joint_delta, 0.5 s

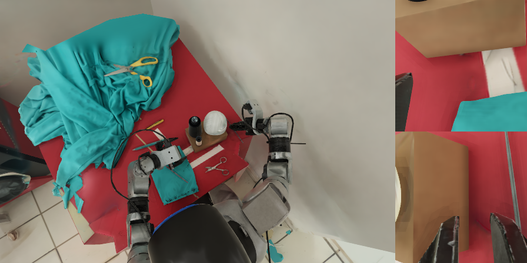R joints -11 -32 -34 18 10 71 63, 237 -286 39, 57 48 -66, -14 -74 -66, 15. L joints -34 8 -23 30 24 -11 -61, 274 -80 40, 4 -84 -54, -95 14 -29, 65. Camera 81 -29 855, 25 -16 -96, -55 -83 0

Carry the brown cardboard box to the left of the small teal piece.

R497498502497499500500499 L493497501501499502501499
